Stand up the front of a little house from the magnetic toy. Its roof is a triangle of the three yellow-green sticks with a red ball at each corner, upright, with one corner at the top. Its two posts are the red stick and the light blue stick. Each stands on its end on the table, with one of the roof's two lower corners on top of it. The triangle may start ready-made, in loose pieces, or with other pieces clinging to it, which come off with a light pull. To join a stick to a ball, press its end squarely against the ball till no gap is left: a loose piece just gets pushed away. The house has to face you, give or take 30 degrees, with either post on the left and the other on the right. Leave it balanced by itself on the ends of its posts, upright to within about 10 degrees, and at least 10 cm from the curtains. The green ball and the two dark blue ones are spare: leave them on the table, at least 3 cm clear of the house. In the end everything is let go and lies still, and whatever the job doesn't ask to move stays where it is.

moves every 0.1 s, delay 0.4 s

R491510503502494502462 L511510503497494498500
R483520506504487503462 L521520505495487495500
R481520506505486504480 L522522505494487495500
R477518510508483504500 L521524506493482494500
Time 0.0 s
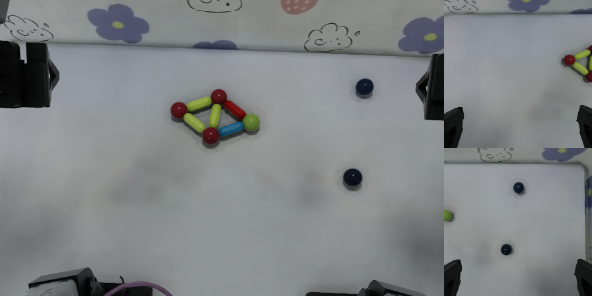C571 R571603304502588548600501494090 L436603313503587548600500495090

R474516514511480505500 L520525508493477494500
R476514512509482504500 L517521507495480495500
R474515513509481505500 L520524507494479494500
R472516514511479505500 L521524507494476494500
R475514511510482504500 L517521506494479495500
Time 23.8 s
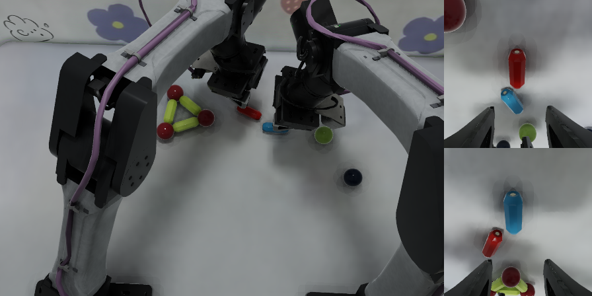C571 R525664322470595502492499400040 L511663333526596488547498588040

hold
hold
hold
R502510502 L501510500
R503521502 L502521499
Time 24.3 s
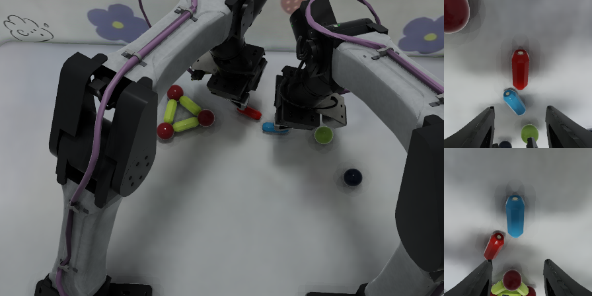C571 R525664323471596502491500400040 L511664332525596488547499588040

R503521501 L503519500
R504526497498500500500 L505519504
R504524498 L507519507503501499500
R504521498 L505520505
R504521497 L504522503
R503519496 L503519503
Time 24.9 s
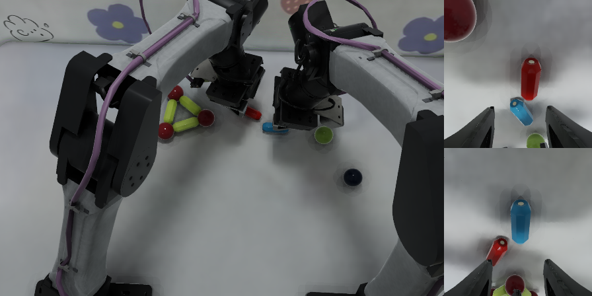C571 R525667324471596503491501400040 L510668330524596486547501588040

R503518496 L502516505
R503515495 L502512505
R503514495 L502512505
R503514495 L501513504
R503515494 L501515503
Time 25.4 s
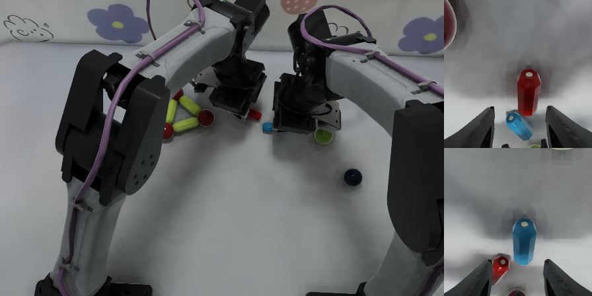C571 R525673324471596504491501400040 L511674331525596486548500588040

R503516494 L501516503
R503514493 L501513503
R503511494 L501509504
R503508493 L501506503
R503507493 L501505503
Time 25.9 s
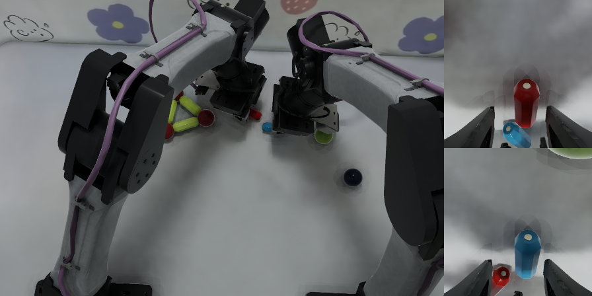C571 R525676325471596504491502400040 L511677331525596487548499588040

R503507493 L501505503
R503507492 L501505502
R502506493 L500505502
R501504495 L500503502
R500502498 L500502501
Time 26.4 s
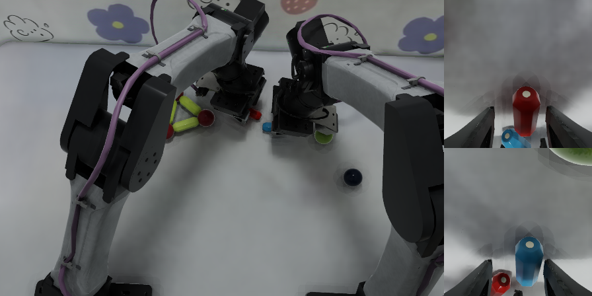C571 R525678325471596504491502400040 L512678331525596487548499588040

hold
hold
hold
hold
hold
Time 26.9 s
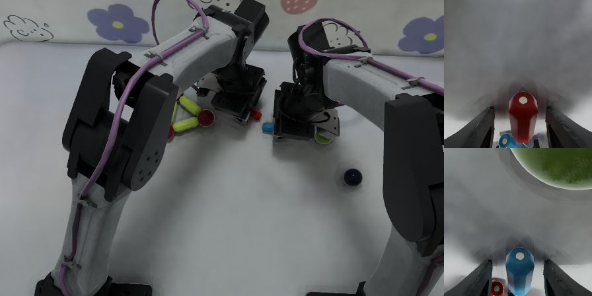C571 R526679323472596503491500400040 L512680332525596488548499588040

R499501500500501500460 L499500500500500500460
R499501500500501500460 L499500500500500500460
R499501500500501500482 L499500500500500500482
R499500500500501500483 L499500500500500500483
R499500500500501500483 L499500500500500500483
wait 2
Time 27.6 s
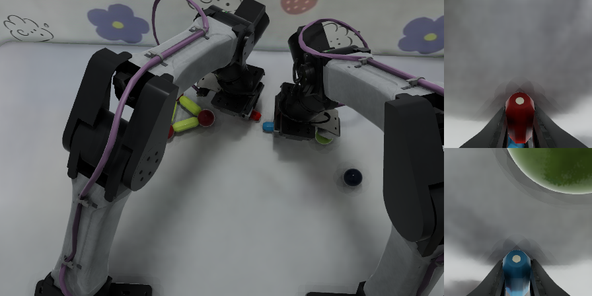C571 R527679323472596503491500400018 L512680332525596488548499588018

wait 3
R498487499 L500490499
R498474497 L500480499
R497472496506495500490 L494473498502501502490
R497471496512490499490 L488466497504502503490
R496473498519485498490 L481461497510504504490
R495478499522481497490 L475460495513505506490
R495482502524480497490 L471462495516506507490
R495483506526479496490 L471466499518507507490
R495482509527479496490 L472471499518507507490
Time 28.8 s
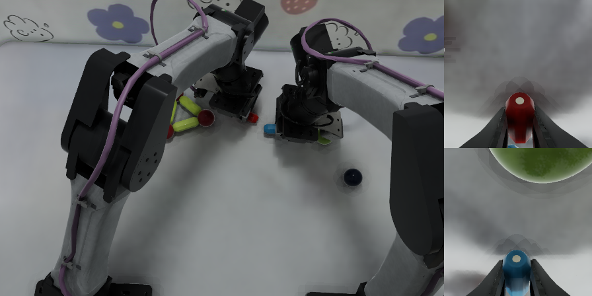C571 R527676320472596504495503400018 L510678330522597486550501587018

R494481510528479496490 L474473499519507507490
R494480511529479497490 L480475500519507507490
R493479511529479497490 L485477502518507506490
R492479512529479497490 L491479505519507506490
R492478513530479497490 L494481505519507506490
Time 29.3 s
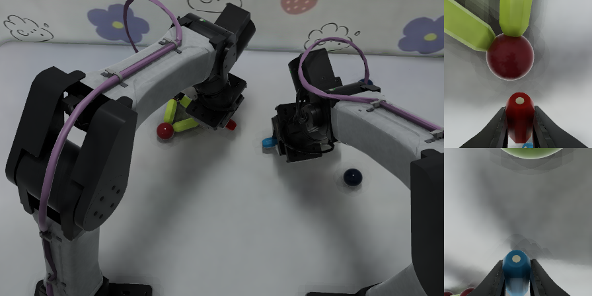C571 R525675314472595516520522404018 L498670323511599497557496582018

R492478512530479497490 L495482505520507507490
R492477512531478497490 L496481506520507507490
R490476513531478497490 L495480507521507507490
R489475513531478498490 L495480507521507507490
R488475513531478499490 L495480507521507507490
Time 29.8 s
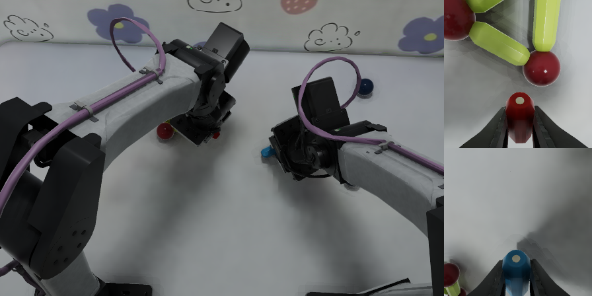C571 R524675310468589532545544422018 L490668319500599513566490575018

R487474512531478499490 L496480507521507506490
R486473512531477500490 L497480506521506506490
R486471512532477500490 L497480506521506506490
R486470512532477500490 L498480506521506506490
R486470511532477500490 L498480506521506506490
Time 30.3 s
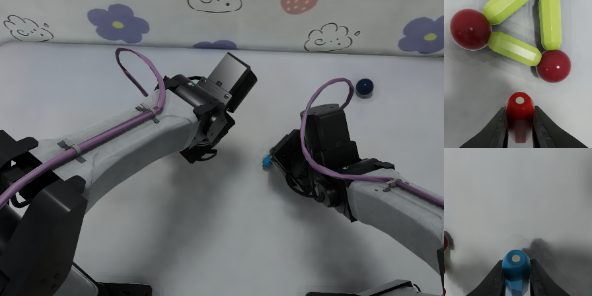C571 R524675307462581544564557449018 L487667315492595530575486565018

R487470512532478501490 L498480505521506506490
R487470511533478501490 L499479505522506506490
R487470510533477501490 L499479505522506506490
R487471509532477501490 L500479506522506506490
R487472508532477500490 L501479506521505506490
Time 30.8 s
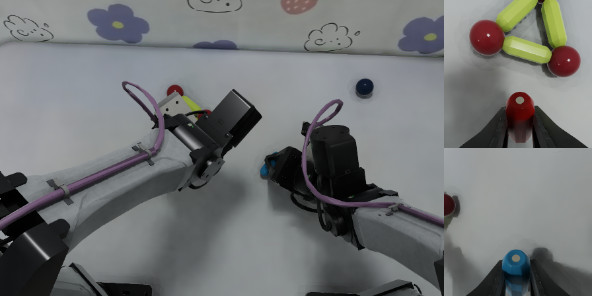C571 R521675304451571551575564483018 L484667311486588546583485554018

R486472506532476500490 L502479506521505505490
R486472505532476500490 L502479506522505505490
R487472504532476500490 L502479505522505505490
R488473503532476500490 L503478505522505505490
R488474502532475500490 L505478506522505504490
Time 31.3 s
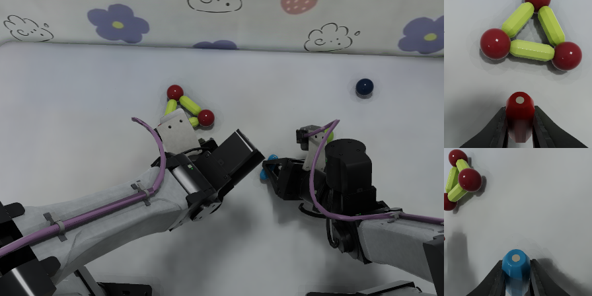C571 R520673302440560554576563515018 L483667308483578560590487543018

R488475501531475500490 L506478503521505504490
R488475500531475500490 L507479500521505503490
R488476498531475500490 L510481497521505503490
R489477498532475500490 L512483494521504503490
R490479499532476500490 L516486495520504504490
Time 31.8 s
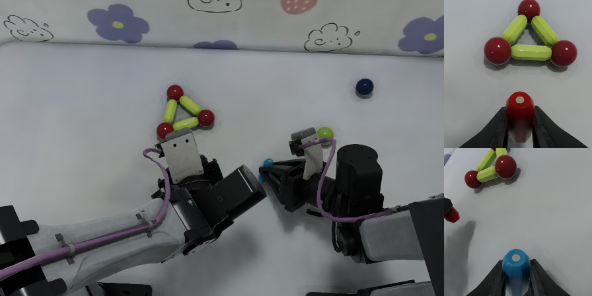C571 R518671300428548549569554549018 L482667305482564575595491531018

R490479500532476500490 L518489495520503504490
R491480501532476500490 L517491496520503503490
R492481501531476500490 L516491497520503502490
R493486498529476500490 L515494498518502500490
R493489496526477500490 L514495499515500498490
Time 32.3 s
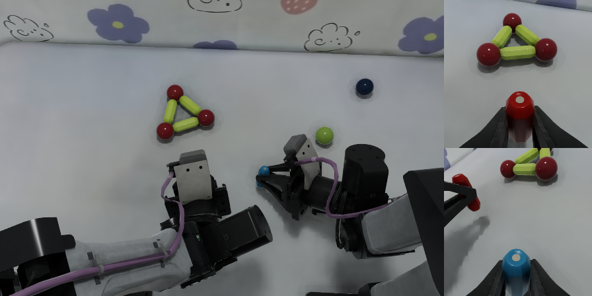C571 R515670296417539540553536577018 L485666300486548586598498517018

R494491495519482500490 L512493501511499497490
R495496495512488501490 L510492503509498495490
R497499496508493502490 L510492504507498493490
R497501498505495502490 L509494504506498493490
R497500500505497502490 L509495503506499494490
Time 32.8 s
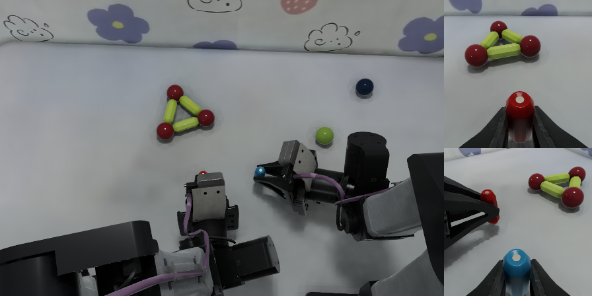C571 R513667296408530526529506595018 L489670296489533594599505510018

R497498502506497503490 L508496503506499494490
R497498502506498503490 L508497503505499495490
R497497502506498503490 L506496503505498495490
R497493503506498503490 L506494503505498496490
R497492504505498502490 L506492503505499496490
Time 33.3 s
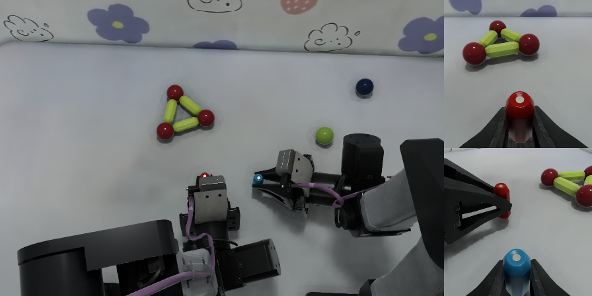C571 R513671293408531523525504597018 L490671296489531594599504511018

R497492504504498502490 L507491503505499495490
R498492504503498502490 L506491503505499495490
R498492504503499502490 L505491502504499496490
R498492504503499502490 L504492502504499497490
R498492504503499502490 L504494502503499498490
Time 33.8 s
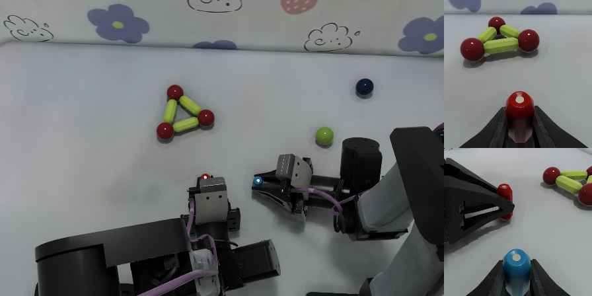C571 R513672293407530523525502597018 L490673296489531594599503511018

R498493504502499502490 L504495501
R499494504 L503497501
R499495503
R499497501
hold
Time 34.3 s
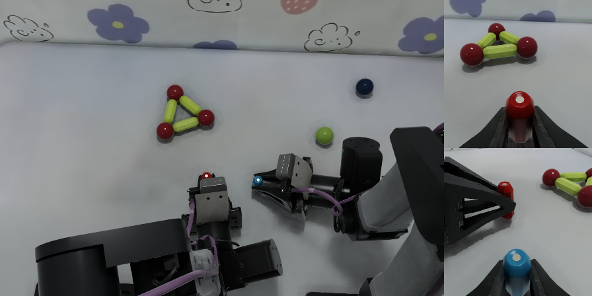C571 R513672293407529523525501597018 L491671297489528595599501512018

hold
hold
hold
R499503498 L501503500
R498506497 L501506499
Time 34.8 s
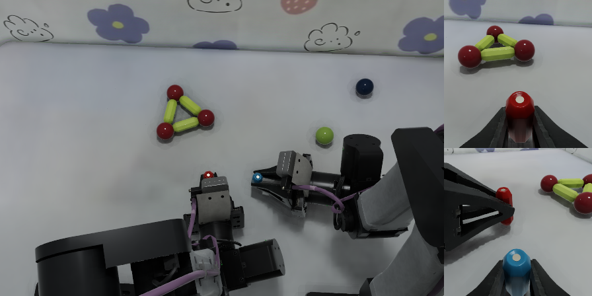C571 R513670294407527523524500597018 L492670297489527596599499512018

R498508497 L502508499
R499511496 L501510499
R500511497 L502509500
R500508497 L502507500
R500507497 L502505500
R500506497 L501504500
